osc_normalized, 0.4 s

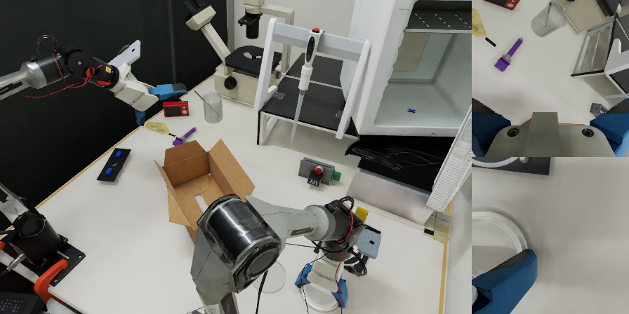R 225 -400 14, 11 0 -99, 0 -100 0, 88. L 425 163 220, 66 -24 -71, 41 -68 61, 45. Camera -208 -416 820, 63 35 -69, 48 -88 -1

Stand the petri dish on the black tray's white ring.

[0.225, -0.034, 0.172, -0.013, -0.008, -0.089, -0.06, 0.000, 0.000, 0.000, 0.000, 0.000, 0.000, 0.36]
